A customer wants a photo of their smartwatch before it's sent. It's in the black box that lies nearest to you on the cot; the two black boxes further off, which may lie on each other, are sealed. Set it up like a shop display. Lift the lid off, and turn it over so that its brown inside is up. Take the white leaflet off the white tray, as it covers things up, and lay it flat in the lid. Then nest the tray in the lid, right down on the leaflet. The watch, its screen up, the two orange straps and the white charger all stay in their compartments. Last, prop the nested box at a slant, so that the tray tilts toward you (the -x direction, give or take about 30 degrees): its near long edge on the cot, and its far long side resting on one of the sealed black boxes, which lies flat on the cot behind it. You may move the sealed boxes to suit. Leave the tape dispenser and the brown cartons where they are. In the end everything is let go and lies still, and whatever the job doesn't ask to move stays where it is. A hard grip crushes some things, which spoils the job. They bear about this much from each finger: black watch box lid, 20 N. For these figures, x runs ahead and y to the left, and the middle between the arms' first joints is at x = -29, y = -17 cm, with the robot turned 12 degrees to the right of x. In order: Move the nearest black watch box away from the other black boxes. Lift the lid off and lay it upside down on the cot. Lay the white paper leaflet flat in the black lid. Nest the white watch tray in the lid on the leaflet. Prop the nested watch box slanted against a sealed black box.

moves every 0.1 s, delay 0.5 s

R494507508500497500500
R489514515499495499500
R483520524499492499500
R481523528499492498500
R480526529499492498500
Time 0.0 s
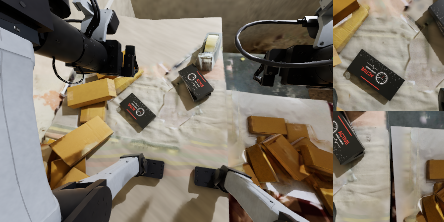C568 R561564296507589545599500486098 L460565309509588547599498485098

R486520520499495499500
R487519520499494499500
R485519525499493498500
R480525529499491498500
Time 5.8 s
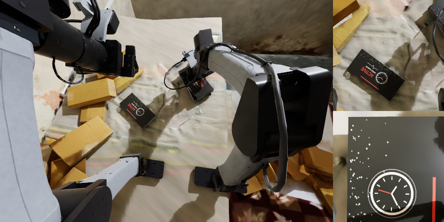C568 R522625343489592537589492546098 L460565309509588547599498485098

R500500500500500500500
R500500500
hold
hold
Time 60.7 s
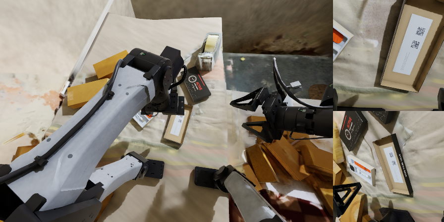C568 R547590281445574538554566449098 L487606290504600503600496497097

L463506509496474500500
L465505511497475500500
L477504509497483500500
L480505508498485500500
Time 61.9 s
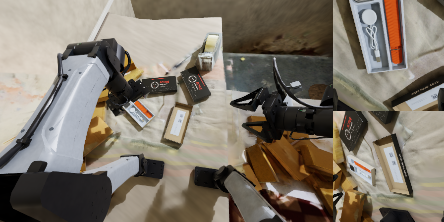C568 R547590281445574538554566449098 L457607300502600503578497562097

L494516503497496499500
L495515502497497499500
L496513499496497499500
L497513497496498499500
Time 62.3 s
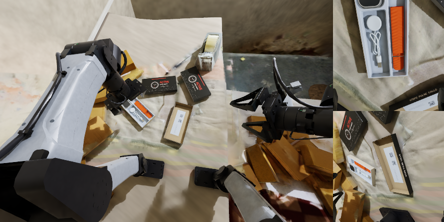C568 R547590281445574538554566449098 L455608301502600503575497566097

L497513497496498499500
L497512497496498499500
L497512497496498499500
L499511497496499499500
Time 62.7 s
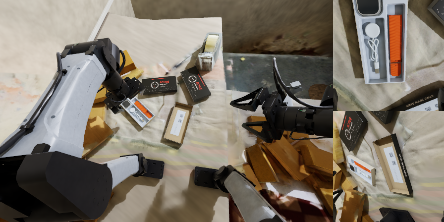C568 R547590281445574538554566449098 L453609303501600505573496568097

L500507498
L500503499
hold
hold
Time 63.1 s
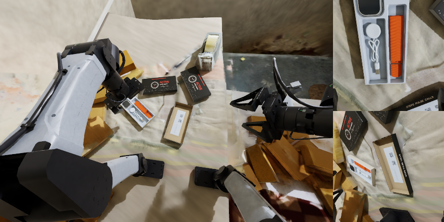C568 R547590281445574538554566449098 L453609303501600504572496569097

hold
hold
L496512505
L491523509
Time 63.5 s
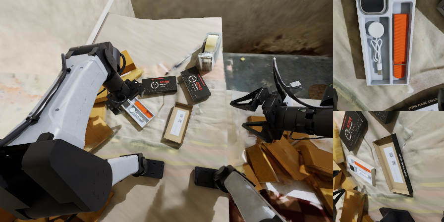C568 R547590281445574538554566449098 L453612303502600501572498570097

L488533510
L488535508
L491528506
L496524502499502500500
L499521501
L500520499
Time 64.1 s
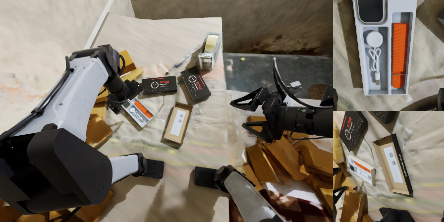C568 R547590281445574538554566449098 L450616306501600503570497571097

L500517499
L500510499
L500508500
L500508501
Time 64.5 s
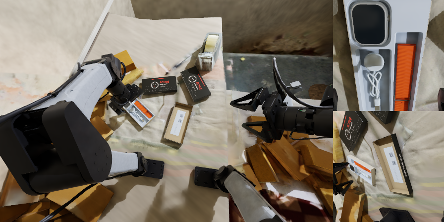C568 R547590281445574538554566449098 L447627308501600502570497571097

L500509500
L500509499
L500509500
L500509500
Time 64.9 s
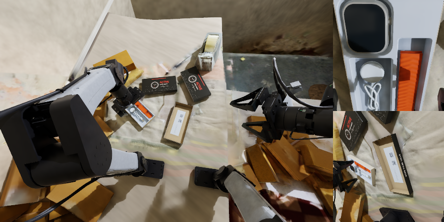C568 R547590281445574538554566449098 L447632308502600502570498572097

L501506499
L501502499
hold
hold
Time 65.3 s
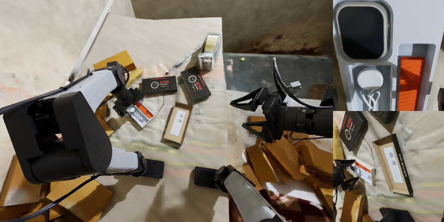C568 R547590281445574538554566449098 L447635308501600502570497572097

hold
L500501501500502500495
L500501501500502500495
L500501500500501500492
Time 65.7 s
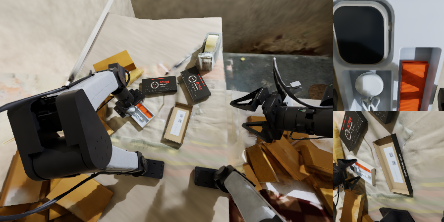C568 R547590281445574538554566449098 L447637308502600502570498571097

L500501500500501500492
L500498503501501500492
L499494505502501500492
L499490505502501500495
L499486506502501500495
L499479507503501501506
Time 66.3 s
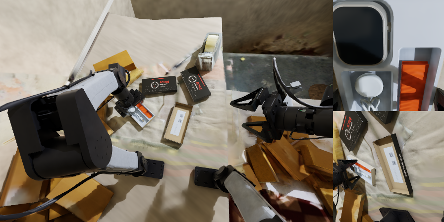C568 R547590281445574538554566449098 L447637308502600502571498571089

L498473508503500501500
L499457511505501501500
L500442512506502501500
L512448509507509503500
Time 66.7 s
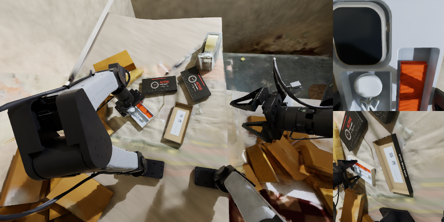C568 R547590281445574538554566449098 L447637308502600501571498571086

L524461505507517505500
L534476496504523505500
L535483493502525506500
L533487490501525507500
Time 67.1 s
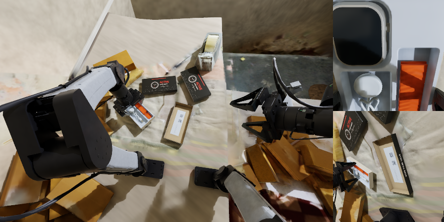C568 R547590281445574538554566449098 L448631306503600496571501570086

L533490487500525507500
L532492485499524507500
L532492484499524507500
L531491485500524507500
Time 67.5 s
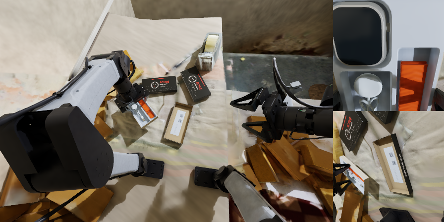C568 R547590281445574538554566449098 L456622306501600498582501557086

L531492485500524507500
L531492485500524507500
L532492486500524507500
L533492489500524507500
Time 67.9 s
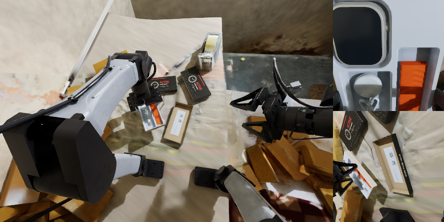C568 R547590281445574538554566449098 L469622302495600495594506532086

L534493491500524506500
L535492494500524506500
L534492495500522505500
L525492499502517503500
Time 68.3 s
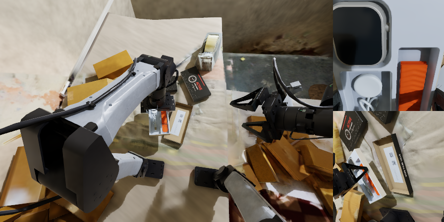C568 R547590281445574538554566449098 L481621296488599494599512505086

L519498502503511502500
L516501504503508502500
L515504505503506502500
L512504506504505500500
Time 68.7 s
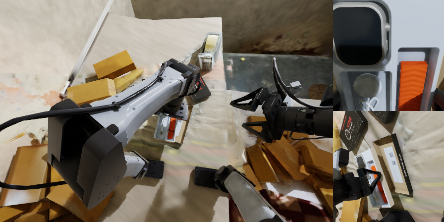C568 R547590281445574538554566449098 L492622290480598493596518478086

L509503508504503499500
L504503506504502500500
L502504504502502501500
L501505502502502502500
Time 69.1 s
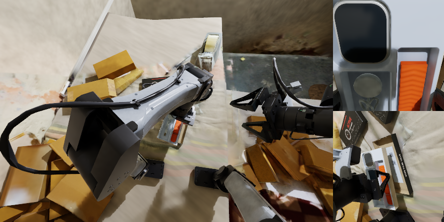C568 R547590281445574538554566449098 L498624287476597493592520466086

L501507502502502502500
L501507501502502502500
L500504501501502502500
hold
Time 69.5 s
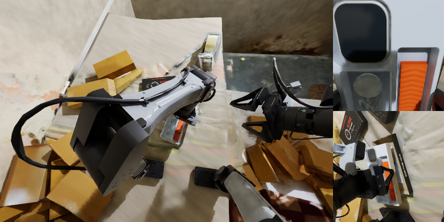C568 R547590281445574538554566449098 L500626289478597495592519465086

hold
hold
L500498501
hold
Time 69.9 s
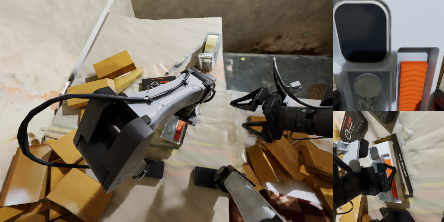C568 R547590281445574538554566449098 L501628289478597495592519465086

hold
L501499501
L501499501
hold
hold
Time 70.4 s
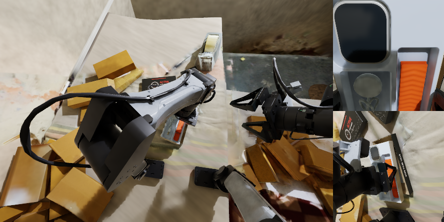C568 R547590281445574538554566449098 L501629289477597496591520464086

hold
L505499503
L509499505
L513499507
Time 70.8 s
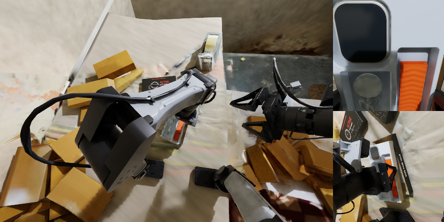C568 R547590281445574538554566449098 L501629289476597497591521463086

L514498509
L513498508502499499500
L512498507502498499500
L510500505504498497500
L508502505506497494500
L505504504506497492500
L498504498504497491500
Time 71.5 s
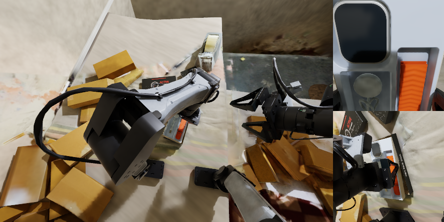C568 R547590281445574538554566449098 L504629291476597497590521462086

L497502497502497488500
L497502497500498486500
L496502496496498486500
L497502496494499485500
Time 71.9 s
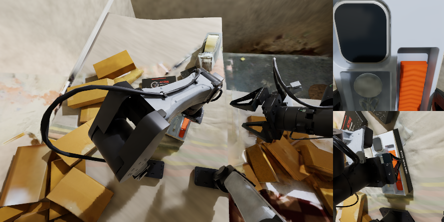C568 R547590281445574538554566449098 L507631293480598501591519462086

L498503495494499489500
L499503494495499493500
L500499494496500496500
L501498496498500496500
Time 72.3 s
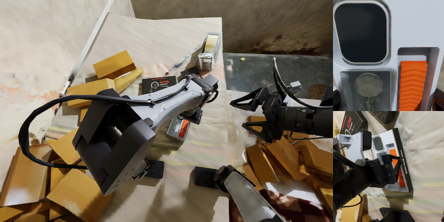C568 R547590281445574538554566449098 L507632294490599506593511464086

L501498497498499496500
L500498497498499497500
L500497498499499497500
L500497499
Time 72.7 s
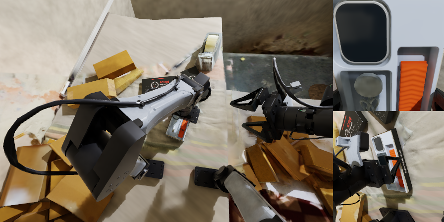C568 R547590281445574538554566449098 L506633294498600503593503464086

L500497499
hold
hold
hold
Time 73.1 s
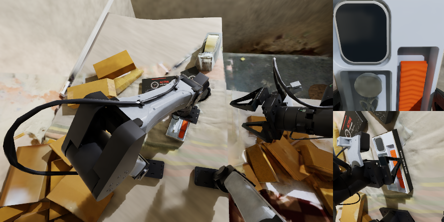C568 R547590281445574538554566449098 L506634293499600501593501464086

hold
L500500501500500500514
L500500501500500500512
L500500501500500500507
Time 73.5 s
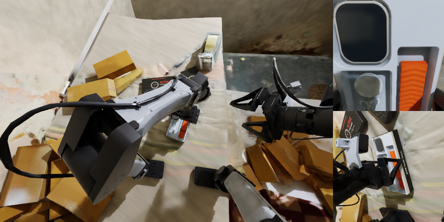C568 R547590281445574538554566449098 L506633293501600501594499465086

hold
hold
hold
hold
hold
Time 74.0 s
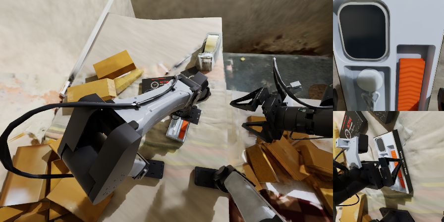C568 R547590281445574538554566449098 L506633293501600501594499465097

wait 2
L500503500
L500506500
L499509499
L497511497
L496513496
L497514496
L497515495498500502500
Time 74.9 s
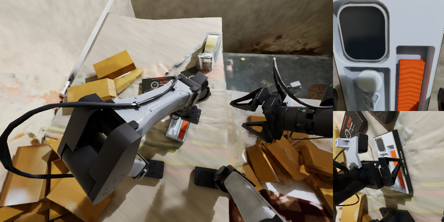C568 R547590281445574538554566449098 L507633293502600502594499465097

L496516495497500503500
L496514494497500503500
L496512494497500503500
L496510495497500503500
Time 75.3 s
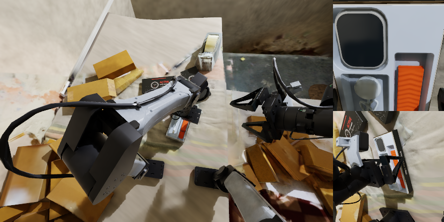C568 R547590281445574538554566449098 L507634294503600503594498465097

L496509495497500503500
L497509495497500503500
L497508496498500502500
L498505497
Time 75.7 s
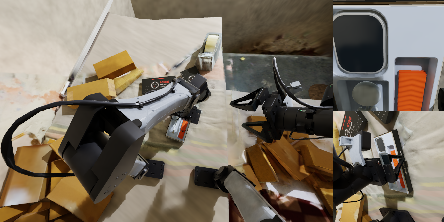C568 R547590281445574538554566449098 L507636294503600504594498465097

L499502499
hold
hold
L501500500500500500495
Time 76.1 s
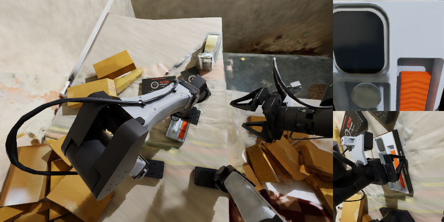C568 R547590281445574538554566449098 L507637293502600502594499465097

L501500500500500500495
L501500500500500500495
L501500500500500500495
L501499500500500500495
L500499500500500500495
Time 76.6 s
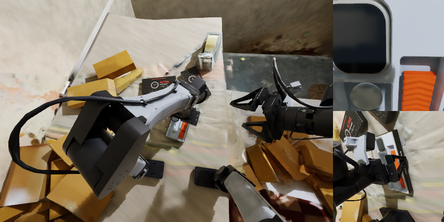C568 R547590281445574538554566449098 L506638293501600501594499465096

L500499500500500500508
hold
hold
L502496503501500499500
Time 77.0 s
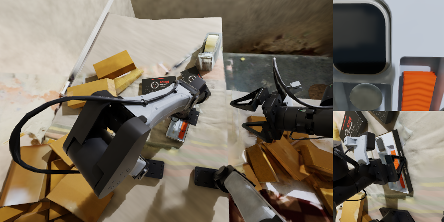C568 R547590281445574538554566449098 L506638293501600501594499465092

L504493505502500498500
L504489505
L504485504
L505478505502500498500
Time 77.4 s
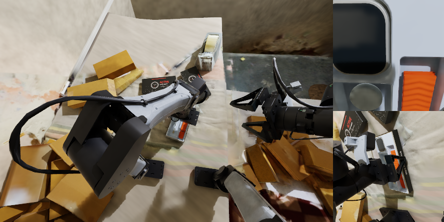C568 R547590281445574538554566449098 L506638293501600501594499465092

L506472507503500498500
L505466513506504498500
L501461518508508498500
L496467523510515499500
L490475529512520500500
L484483530512523503500
L482485531513525504500
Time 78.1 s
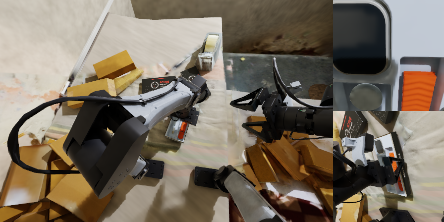C568 R547590281445574538554566449098 L505636292499600498594500465092

L483485531513526504500
L482485530513526505500
L480486528513526506500
L479487527512526506500
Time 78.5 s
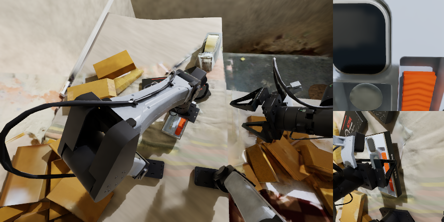C568 R547590281445574538554566448098 L504631296498600502588502453092

L477489525511526507500
L477490524511526507500
L477490523511527508500
L477489522511527508500
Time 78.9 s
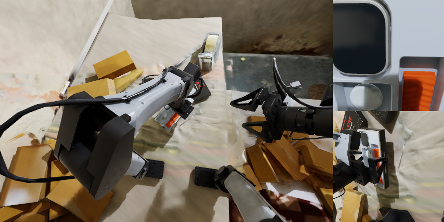C568 R547590281445574538554566448098 L499630304496599511574510434092

L478489522510527508500
L478489522510526508500
L478489522510526508500
L480489520510525508500
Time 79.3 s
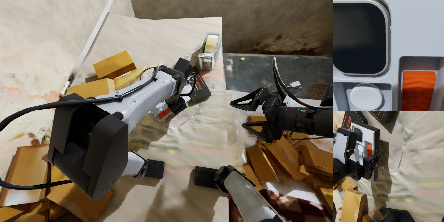C568 R547590281445574538554566448098 L493630312496598521556520420092

L485489514508520506500
L489493510507516505500
L491496509506513503500
L492497508505511503500
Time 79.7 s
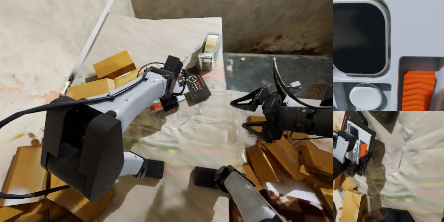C568 R547590281445574538554566448098 L487630319497595530533530410092

L493498507505509502500
L495498506504507501500
L496500503503505500500
L498502502502503500500
